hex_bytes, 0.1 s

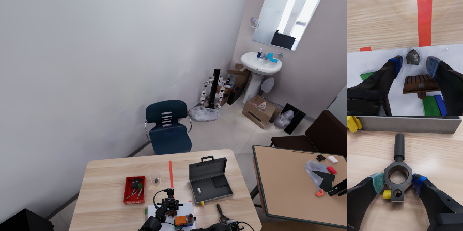R 307 1242 297, -22 46 86, 97 0 25, 42. L -31 1237 382, 0 97 26, 100 0 -3, 39. Camera 1256, -1 71 70, 100 1 0

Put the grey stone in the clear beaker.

800800800800800800B197FB7FD8098148067FBE0C
